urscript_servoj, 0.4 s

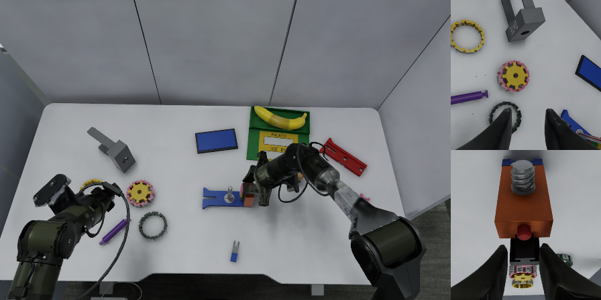R joints 26 113 -78 34 53 95, 339 -39 117, -1 50 -87, -100 -2 0, 25. L joints -2 52 -49 -1 55 -45, 242 288 263, 58 -3 -82, 55 -73 41, 27. Camera 17 27 952, 46 0 -89, 3 -100 2
servoj([0.4460, 1.9732, -1.3676, 0.5849, 0.9217, 1.6566]) # right
rq_move(190) # right
servoj([-0.0395, 0.9051, -0.8511, -0.0092, 0.9527, -0.7920]) # left
rq_move(185) # left

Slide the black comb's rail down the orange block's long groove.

servoj([0.4439, 1.9783, -1.3318, 0.6084, 0.8816, 1.6260]) # right
rq_move(255) # right
rq_move(183) # left
